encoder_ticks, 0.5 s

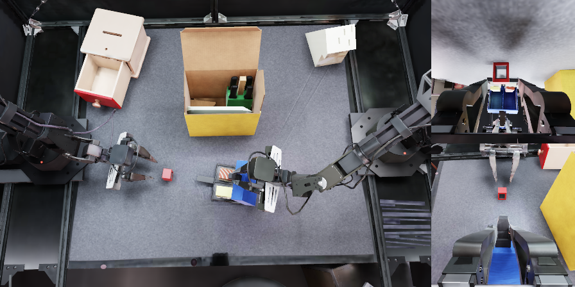R joints 32 0 39 -90 36 112, -114 -36 137, 17 81 -56, 98 -18 4, 16. L joints -19 -9 79 -12 -34 5, -68 191 45, -16 -80 -58, 98 -19 0, 43. Camera -285 9 1010, 29 0 -96, -2 -100 -1
2408,2049,2488,1027,2458,3325,16,1827,1945,2947,1914,1656,2109,43

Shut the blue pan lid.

2279,2162,2230,1698,2466,2627,0,1827,1945,2947,1914,1656,2109,43
